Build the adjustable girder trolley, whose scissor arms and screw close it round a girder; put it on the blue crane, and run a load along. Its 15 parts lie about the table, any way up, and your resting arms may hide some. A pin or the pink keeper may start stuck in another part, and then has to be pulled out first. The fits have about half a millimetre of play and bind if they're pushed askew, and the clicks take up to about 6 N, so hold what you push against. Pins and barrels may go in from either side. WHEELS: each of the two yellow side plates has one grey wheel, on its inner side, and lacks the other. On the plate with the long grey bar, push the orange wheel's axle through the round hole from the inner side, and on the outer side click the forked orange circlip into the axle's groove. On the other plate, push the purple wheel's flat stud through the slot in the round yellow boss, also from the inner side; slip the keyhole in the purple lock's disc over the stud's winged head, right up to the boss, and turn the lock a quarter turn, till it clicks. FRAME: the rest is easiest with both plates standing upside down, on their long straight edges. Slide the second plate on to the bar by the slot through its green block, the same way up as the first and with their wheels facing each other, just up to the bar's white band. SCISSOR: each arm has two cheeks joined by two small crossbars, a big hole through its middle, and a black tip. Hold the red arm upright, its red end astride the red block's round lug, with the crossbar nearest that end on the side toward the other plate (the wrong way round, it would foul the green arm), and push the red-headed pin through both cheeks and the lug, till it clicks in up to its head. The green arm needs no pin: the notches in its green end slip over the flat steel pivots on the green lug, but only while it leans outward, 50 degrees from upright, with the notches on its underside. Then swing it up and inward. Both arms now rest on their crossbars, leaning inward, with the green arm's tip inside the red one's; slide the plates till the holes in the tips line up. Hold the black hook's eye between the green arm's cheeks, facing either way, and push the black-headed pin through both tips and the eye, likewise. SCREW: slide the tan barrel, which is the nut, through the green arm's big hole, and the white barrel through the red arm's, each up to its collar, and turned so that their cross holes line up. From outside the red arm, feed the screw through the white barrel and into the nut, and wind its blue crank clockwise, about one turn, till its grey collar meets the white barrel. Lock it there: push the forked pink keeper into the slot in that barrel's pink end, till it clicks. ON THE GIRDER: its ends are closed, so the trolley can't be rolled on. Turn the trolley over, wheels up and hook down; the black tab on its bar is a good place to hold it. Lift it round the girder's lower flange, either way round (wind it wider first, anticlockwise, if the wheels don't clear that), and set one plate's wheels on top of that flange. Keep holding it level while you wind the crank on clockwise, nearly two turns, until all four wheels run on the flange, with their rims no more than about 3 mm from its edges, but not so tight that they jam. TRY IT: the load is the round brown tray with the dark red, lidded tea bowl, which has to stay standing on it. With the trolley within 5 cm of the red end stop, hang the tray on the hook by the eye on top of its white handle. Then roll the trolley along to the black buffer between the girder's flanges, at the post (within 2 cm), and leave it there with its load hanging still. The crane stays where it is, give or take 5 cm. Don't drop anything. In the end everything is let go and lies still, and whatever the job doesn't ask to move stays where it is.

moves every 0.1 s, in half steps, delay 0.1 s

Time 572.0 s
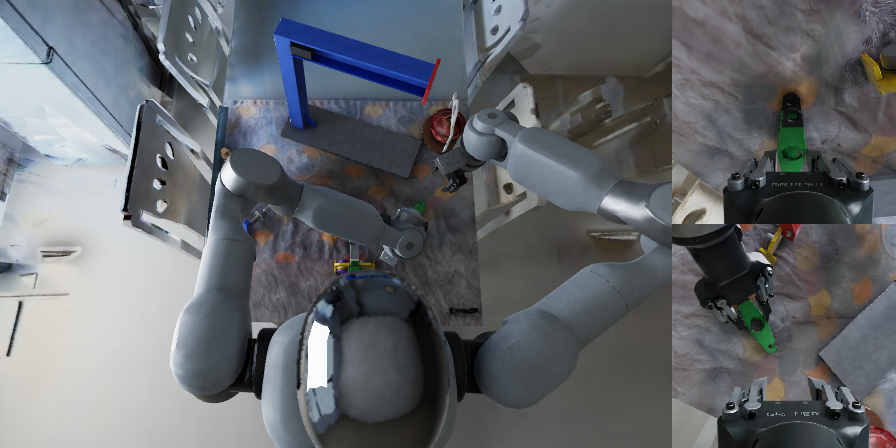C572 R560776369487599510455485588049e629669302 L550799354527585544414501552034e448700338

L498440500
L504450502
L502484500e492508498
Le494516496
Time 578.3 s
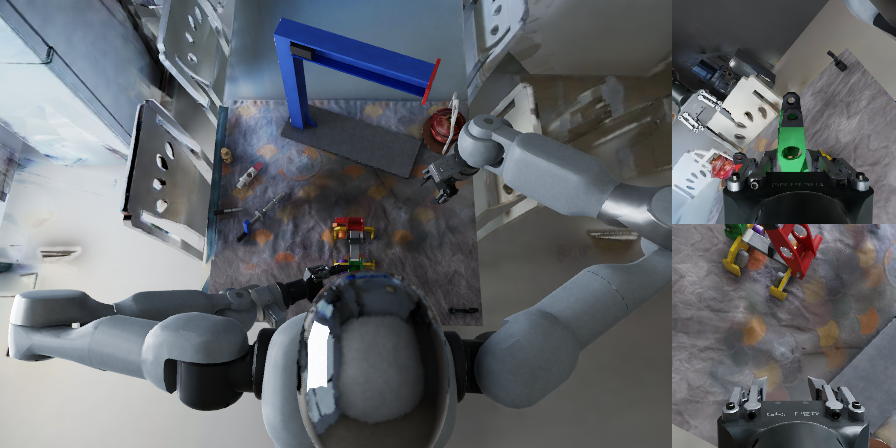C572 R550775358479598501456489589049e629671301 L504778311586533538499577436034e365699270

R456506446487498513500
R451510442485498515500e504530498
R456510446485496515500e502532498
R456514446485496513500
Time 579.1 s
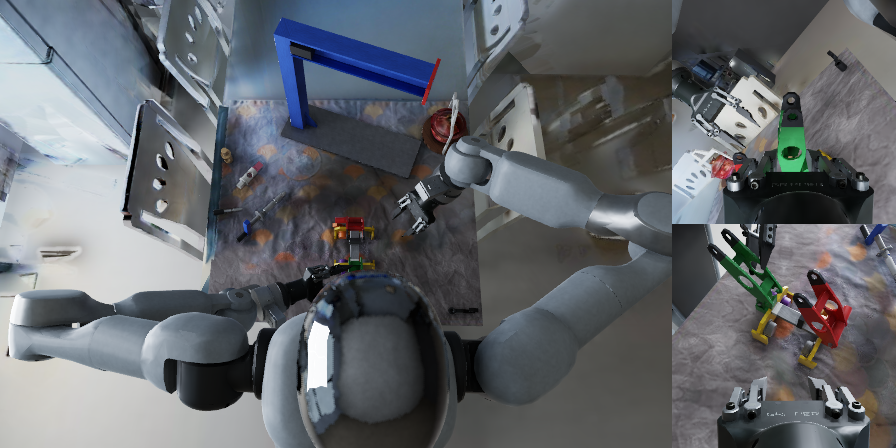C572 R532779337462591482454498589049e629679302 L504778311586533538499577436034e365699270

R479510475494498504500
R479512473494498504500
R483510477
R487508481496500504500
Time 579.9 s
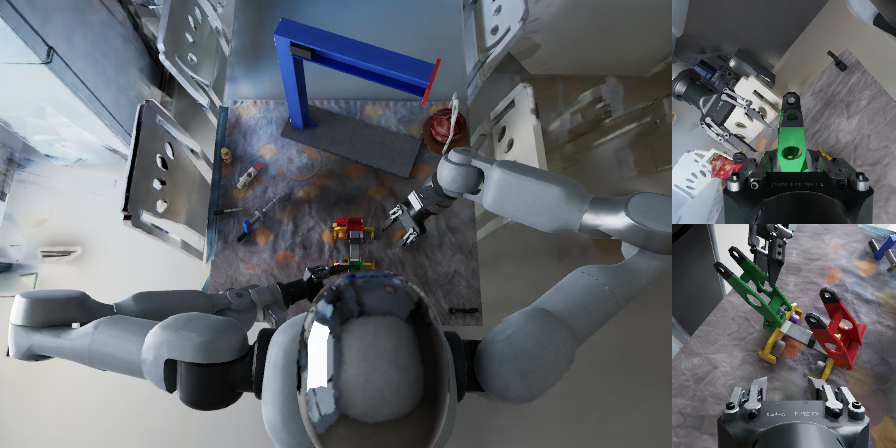C572 R526782331458588478453500588049e628682303 L504778311586533538499577436034e365699270

R491506486496500502500
R496504490e500512500
R500504496
hold
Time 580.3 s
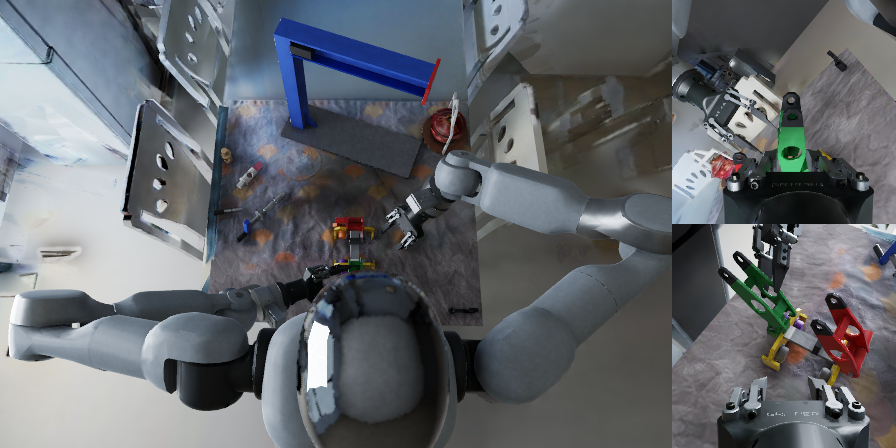C572 R524783329457587476452501588049e628683303 L504778311586533538499577436034e365699270

hold
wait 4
L498500498500494496490
L496502498500490490490
L496506492497490488490
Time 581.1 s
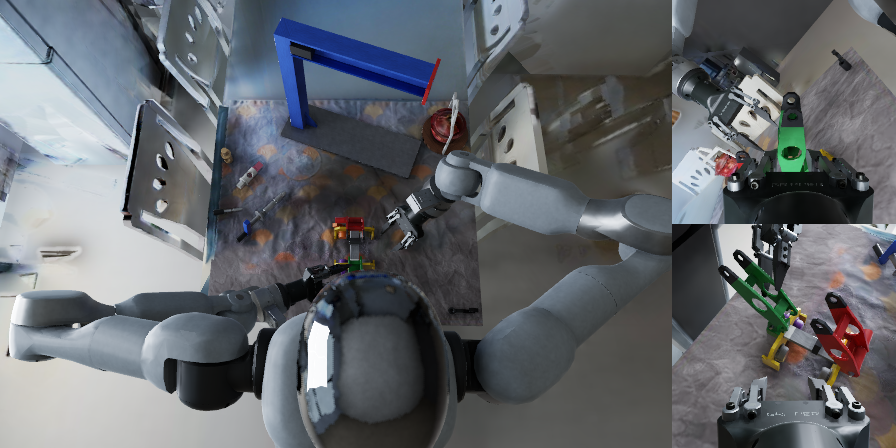C572 R525783329457587476453501588049e628683303 L504777311586531541503577436034e365700269

L494508496497490488490
L498506494498494494490
L498508496
L500504498
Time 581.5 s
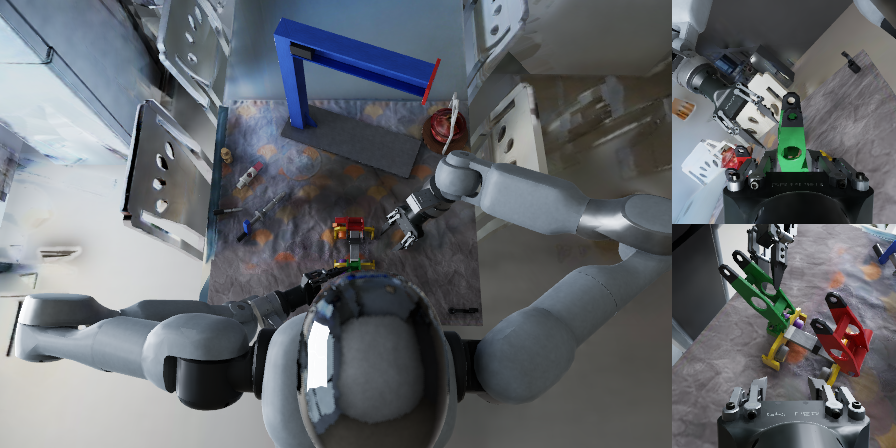C572 R525783329457587476453501588049e628683303 L503779310585526545511576436034e365703269

L500504496
L502502496
L504500498
L506500500
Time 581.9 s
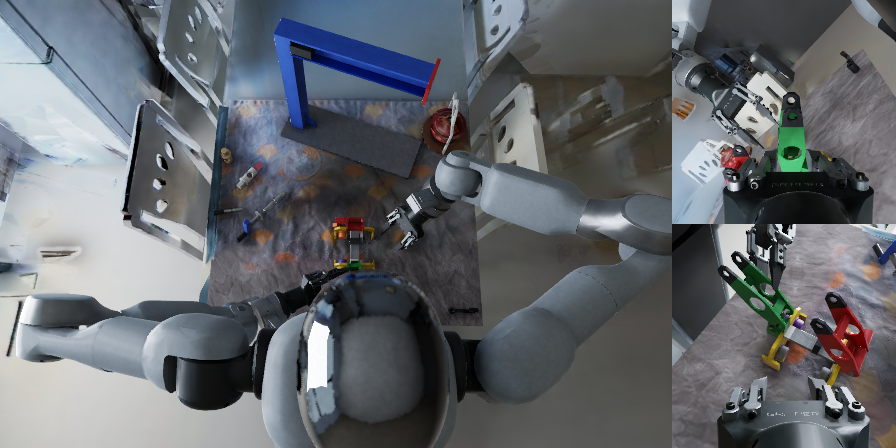C572 R525783329457587476453501588049e628683303 L503779309585527545511576436034e366703269

L506500500
L504500500500504504490
L502500498500510510490
L502494504503512512490
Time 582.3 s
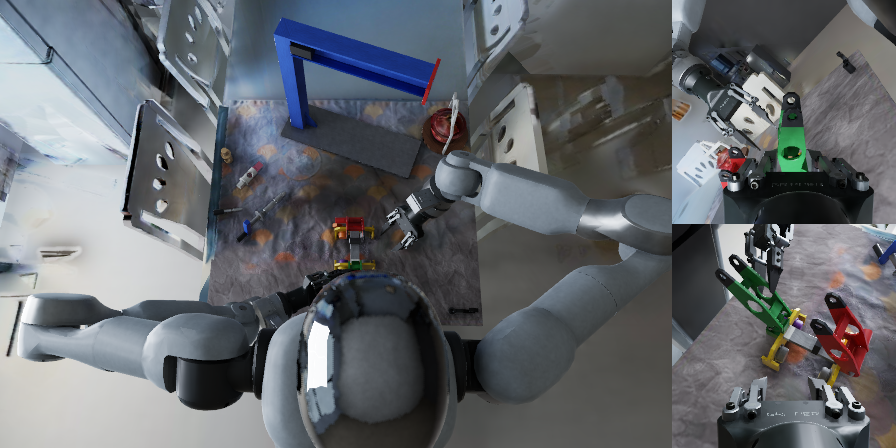C572 R525783329457587476453501588049e628683303 L504780309585529543507576435034e366703269

L502492506503510512490
L500494504502506506490
L498494504
L496498502
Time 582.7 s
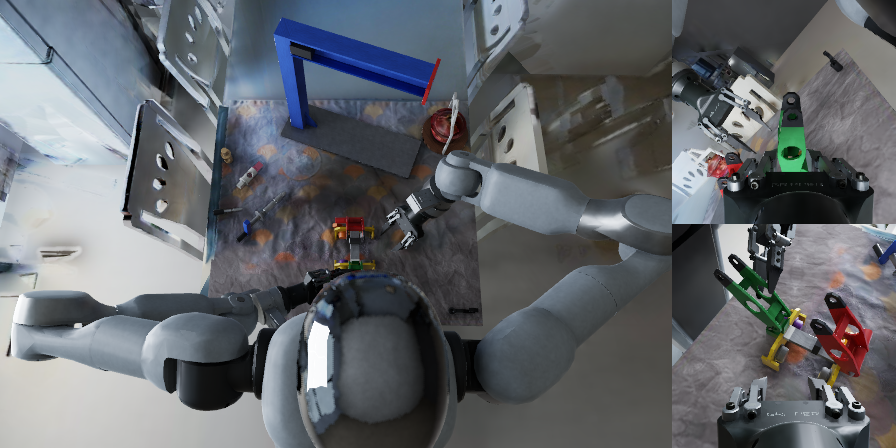C572 R525783329457587476453501588049e628683303 L504780309586534538499576435034e365700270

L498498504
L498498504
L498498504
L500498504
L500498504
L498498504
L498498504
L500498504
L500498504
L498498504
L498498504
L500498504
L500502502
L500504498
L500508496500498500490
L500510492
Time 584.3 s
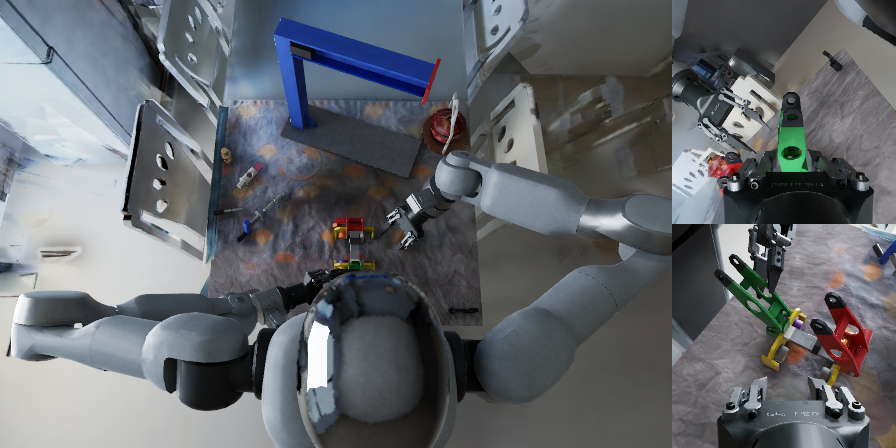C572 R525783329457587476453501588049e628683303 L504780308586534539499577436034e365701270

L500508492
L500508492
L500508494
L500510494
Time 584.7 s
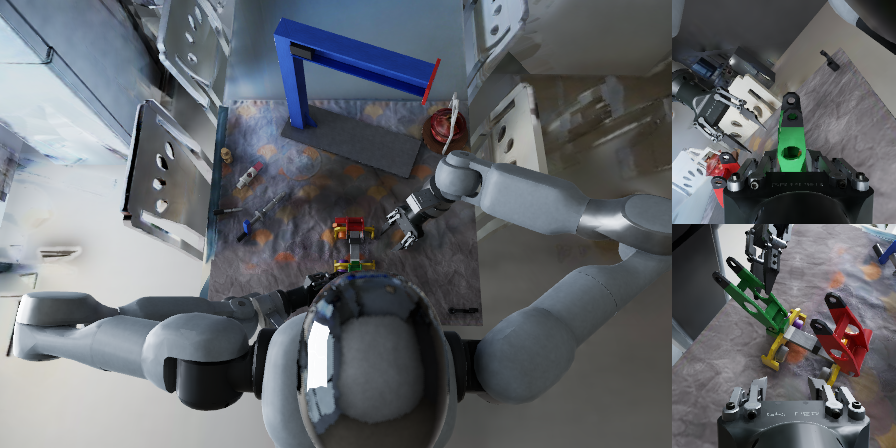C572 R525783329457587476453501588049e628683303 L504782307586534539499577436034e365702270

L500506496
hold
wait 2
L500498500496500502490
L500496502492500502490
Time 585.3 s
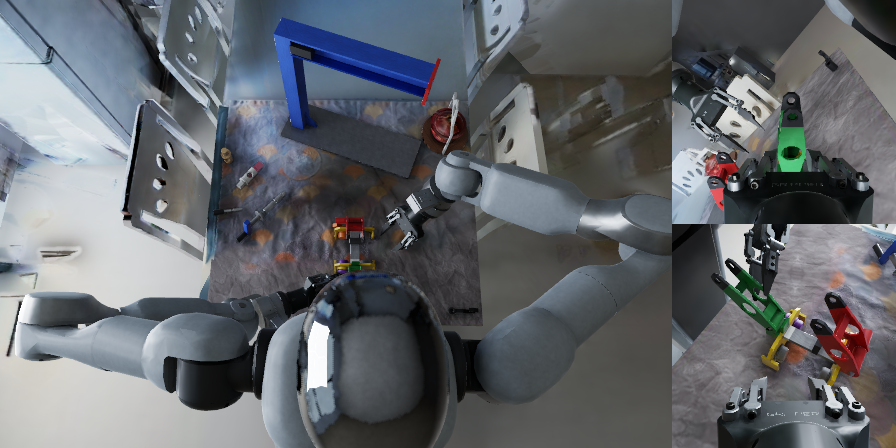C572 R525783329457587476453501588049e628683303 L504783306586534539499576435034e365702270

L500496504488500501490
L500496506488500501490
L500494506484500501490
L498494506480500501490
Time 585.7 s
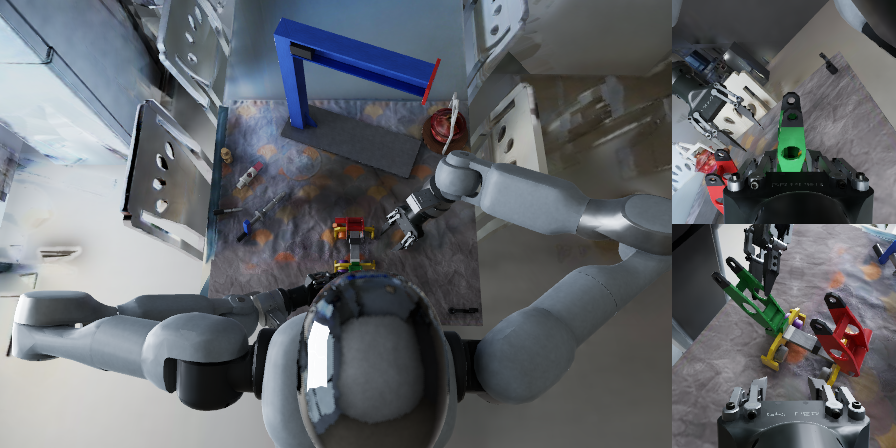C572 R525783329457587476453501588049e628683303 L504782307585537537499571430034e365701270

L498494508480500501490
L498494508480500501490
L498494508480500501490
L498494508480502501490
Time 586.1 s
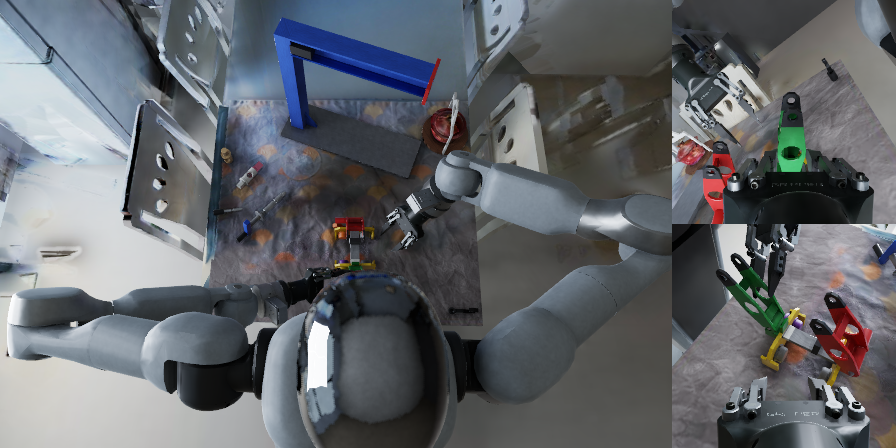C572 R525783329457587476453501588049e628683303 L504781308585543530500558418034e364698270

L498494510480502501490
L498496510480500501490
L498496510482500501490
L498496510482500501490
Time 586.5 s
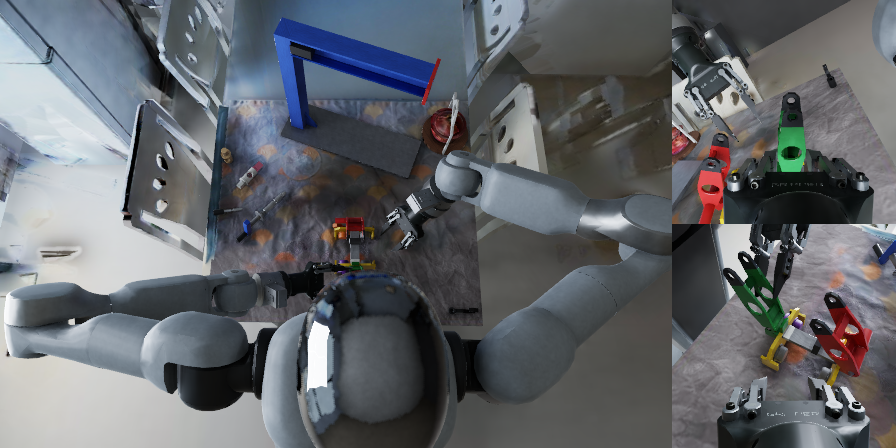C572 R525783329457587476453501588049e628683303 L504780309585547523499544410034e364697271

L498496510480500501490
L498496510480500501490
L499498512482500501490
L499498512482500501490
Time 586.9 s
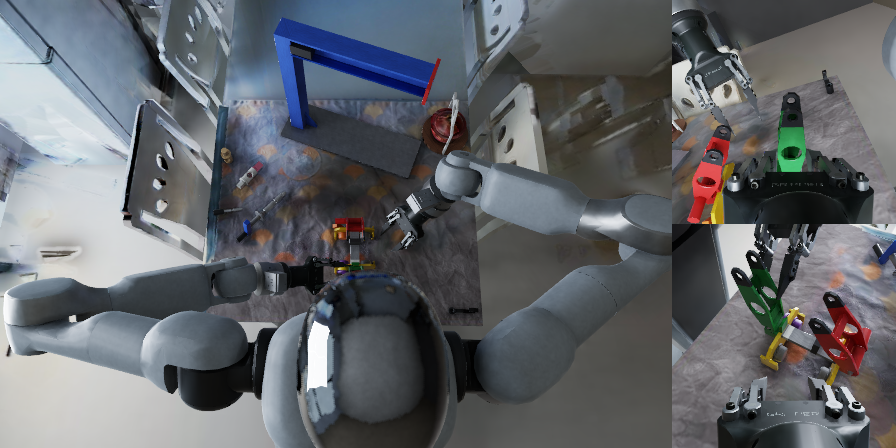C572 R525783329457587476453501588049e628683303 L504780310585550515499530405034e364696272

L499498512480500501490
L499498514480502499490
L499498514480502499490
L499498514482500501490
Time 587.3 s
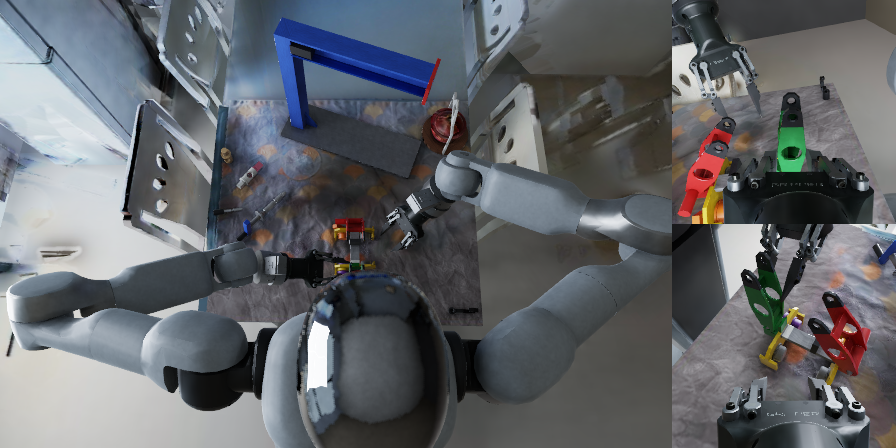C572 R525783329457587476453501588049e628683303 L504779311585552506499515401034e365697275

L499498514482500501490
L499498514480500501490
L499500516480500501490e506518508
L499500514482500501490e506518508
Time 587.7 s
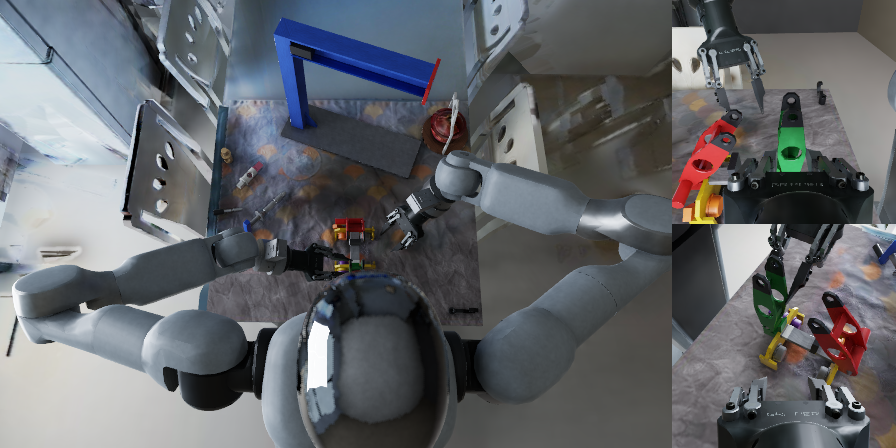C572 R525783329457587476453501588049e628683303 L504779313585552498498499400034e366699277

L499500514482498501490
L499500514480498501490
L499500514480500501490
L499500516482500499490
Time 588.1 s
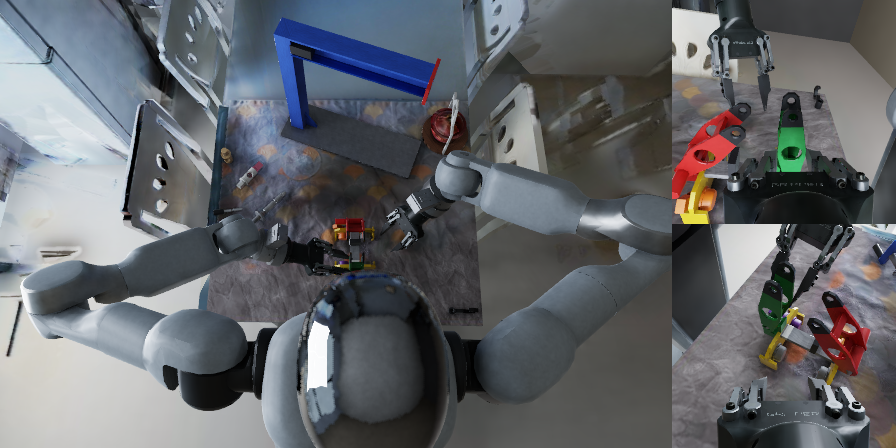C572 R525783329457587476453501588049e628683303 L504780314585552491499484401034e368703280

L499502516480500499490
L499502516480500501490
L499502516482500501490
L499502514482498501490
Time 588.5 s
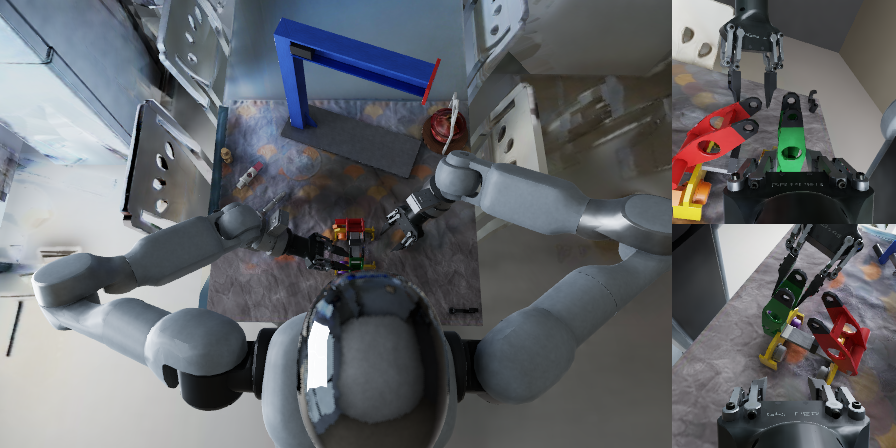C572 R525783329457587476453501588049e628683303 L505780316585549482498469405034e371705284

L499502514480498501490
L499502514480500501490
L499500512490500500490
L498500510
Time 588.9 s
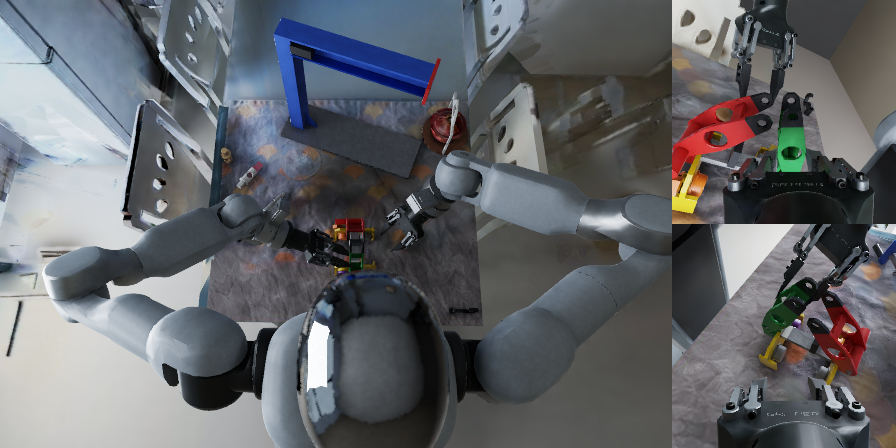C572 R525783329457587476453501588049e628683303 L505781317585547476499456410034e373708287

L498498506
L498498506
L498498506
L498498506
L498498506
L498498504
L498498504
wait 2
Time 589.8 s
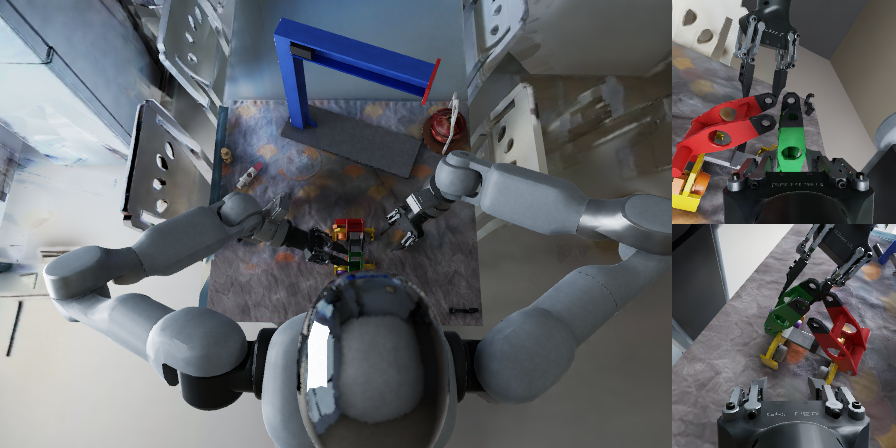C572 R525783329457587476453501588049e628683303 L504781318585547476499456410034e373708287

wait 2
L500500500498500500490
L500502502494500500490
L500502502492500498490
L500502502494502498490
L500504502490502500490
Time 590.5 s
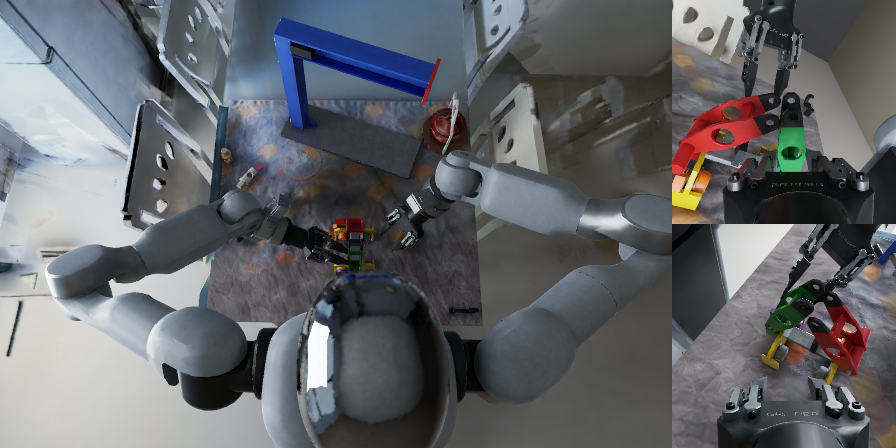C572 R525783329457587476453501588049e628683303 L504781318585546474499453412034e374709288

L502504504484500501490
L502506504482500501490
L500506502482500501490
L500506504484500501490
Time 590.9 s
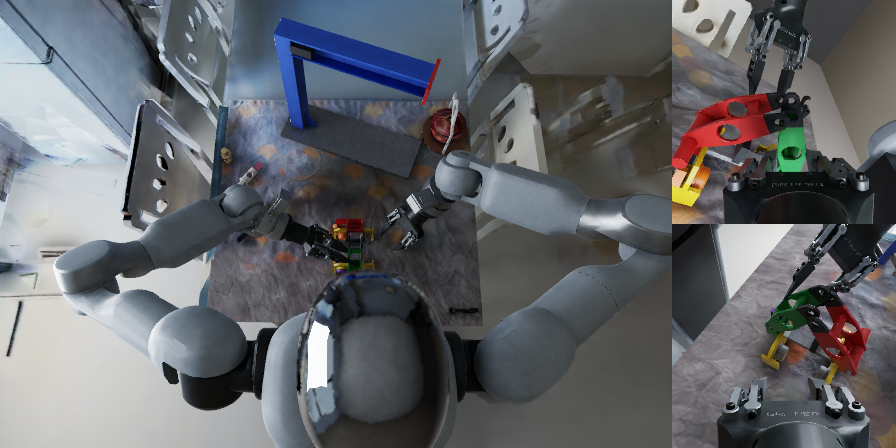C572 R525783329457587476453501588049e628683303 L504781319585543469499444417034e376711291

L500506504484500501490
L502504502490500500490
hold
L502502496
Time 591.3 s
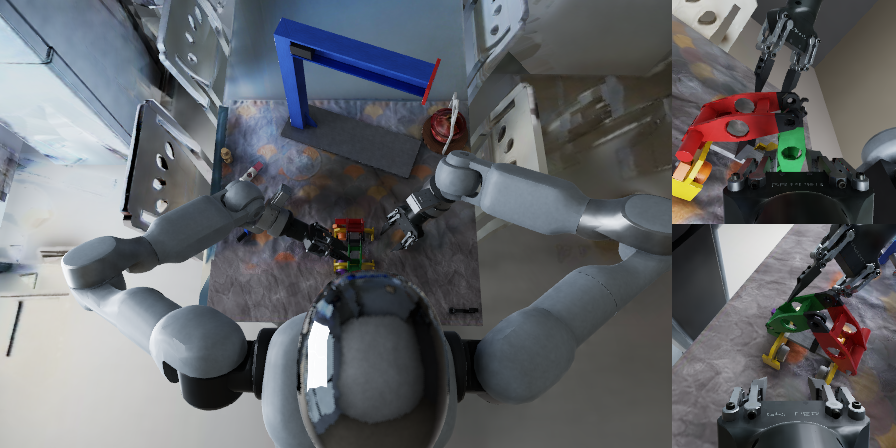C572 R525783329457587476453501588049e628683303 L504782320585541466499437422034e378712293

L502502496
L502502496
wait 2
L500500498500500500517
L500500498500500500517
L500500498500500500515
L500500498500500500506
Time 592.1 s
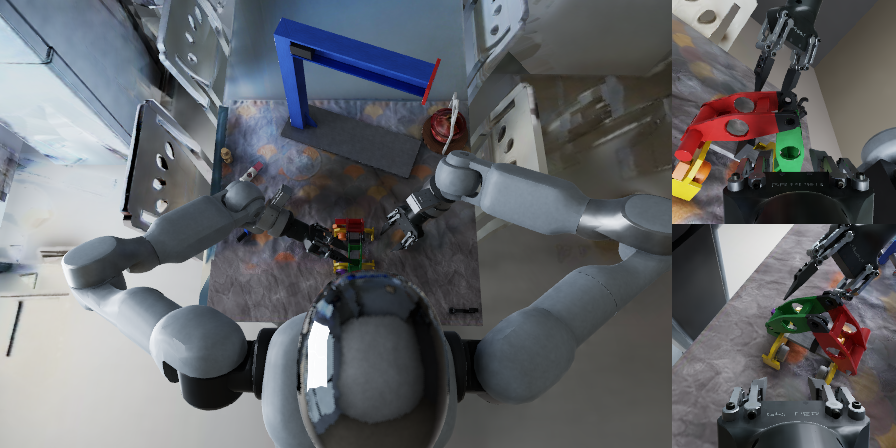C572 R525783329457587476453501588049e628683303 L504782320585541466499437422047e378712293

hold
hold
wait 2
L486494505
L476490509
